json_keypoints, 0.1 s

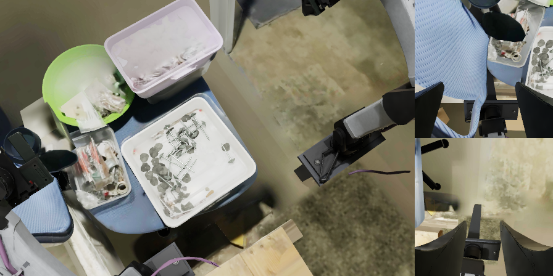R 281 -333 301, 43 4 -90, 9 -100 0, 40. L 277 354 316, 46 -1 -89, 0 -100 1, 87. Camera 15 117 1022, 20 -13 -97, -56 -83 0
{"right": {"points": [228.7, -338.1, 409.1, 278.2, -303.5, 301.1, 283.5, -363.1, 301.0]}, "left": {"points": [222.6, 354.9, 422.8, 277.4, 300.5, 316.5, 277.4, 407.5, 315.6]}}

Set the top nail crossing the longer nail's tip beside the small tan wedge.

{"right": {"points": [215.4, -293.5, 394.9, 261.9, -265.0, 286.6, 271.9, -297.9, 287.7]}}
